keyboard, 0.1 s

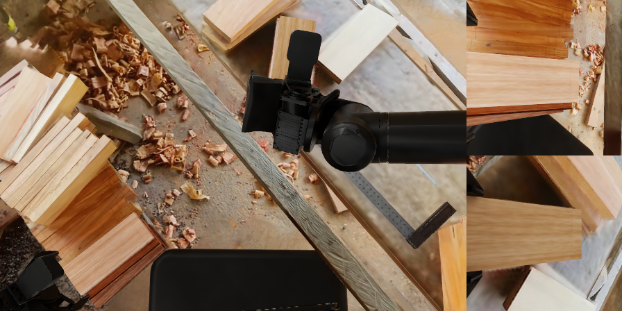R 109 818 322, 9 82 57, 99 1 -16, 76. L -338 966 -44, 38 87 31, 63 0 -78, 105. Camera 1119, 0 98 22, 100 0 0

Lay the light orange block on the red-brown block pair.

R> z28 L> d3 f8 w3
